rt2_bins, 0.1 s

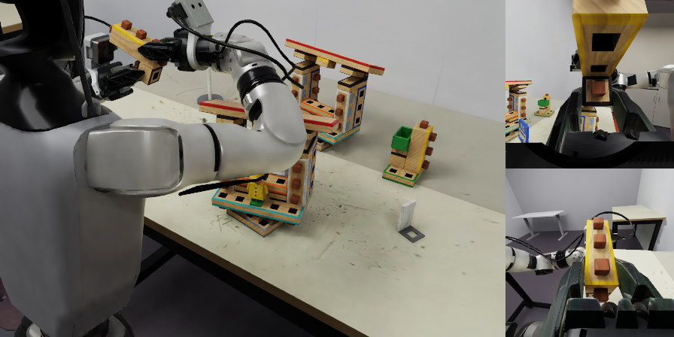R 261 118 279, -18 98 -9, 98 17 -10, 32. L 254 131 238, 20 -89 41, -98 -17 10, 31. Camera -253 -467 541, 67 49 -55, 59 -81 0

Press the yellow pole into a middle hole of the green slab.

0 128 128 128 128 127 128 111 128 128 127 129 129 128 255
